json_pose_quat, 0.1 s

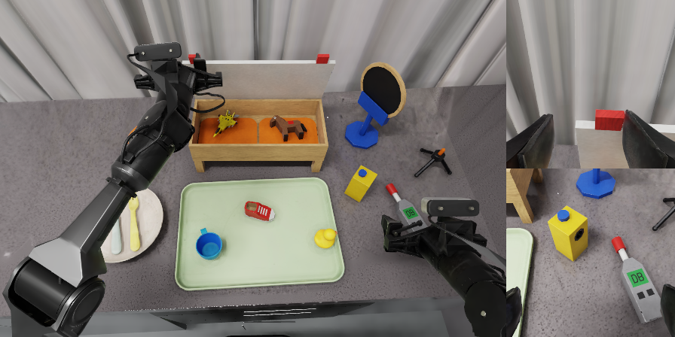R 225 -303 171, 78 0 -62, 0 -100 0, 99. L 521 132 295, 97 3 -26, 3 -100 0, 49. Camera 4 -2 722, 53 0 -85, -2 -100 -1
{"right": {"position": [0.225, -0.303, 0.171], "rotation": [0.000, 0.901, 0.002, 0.433], "gripper": 0.099}, "left": {"position": [0.521, 0.132, 0.295], "rotation": [0.011, -0.793, -0.012, -0.609], "gripper": 0.049}}

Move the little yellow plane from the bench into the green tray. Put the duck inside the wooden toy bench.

{"right": {"gripper": 0.100}, "left": {"position": [0.516, 0.107, 0.319], "rotation": [-0.025, -0.769, 0.019, -0.639], "gripper": 0.050}}
